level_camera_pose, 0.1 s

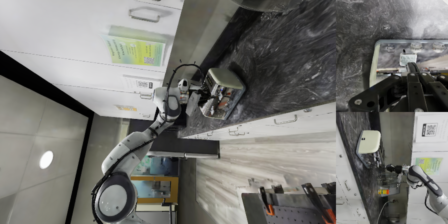R -498 347 500, -4 99 16, -97 -1 -22, 0. Camera 534, -80 14 58, 17 99 0
R376587375496599516403499478000

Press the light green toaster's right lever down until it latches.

R375594375496599516402500478000
